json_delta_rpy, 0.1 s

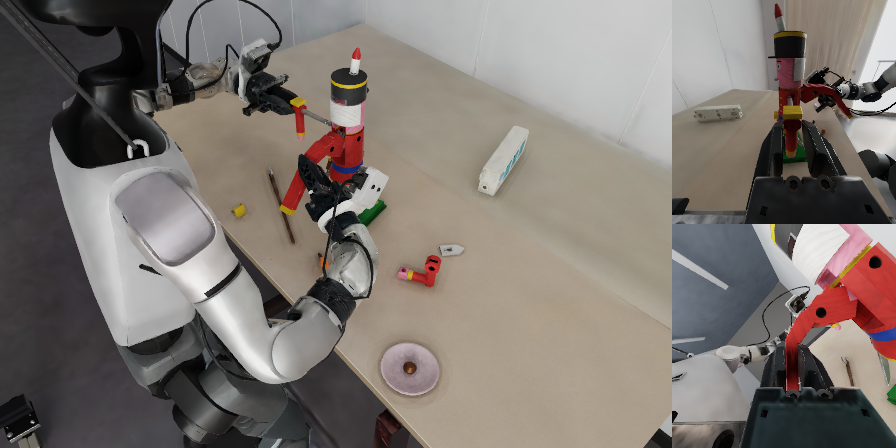R 242 -4 166, 6 93 35, 69 22 -69, 11. L 306 140 171, 28 -96 0, -96 -28 -2, 19. Camera -66 -547 624, 40 61 -69, 83 -56 0

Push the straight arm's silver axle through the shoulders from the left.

{"right": {"position": {"x": 3.1, "y": 1.2, "z": 0.5}, "grip": 0.00}, "left": {"grip": 0.08}}
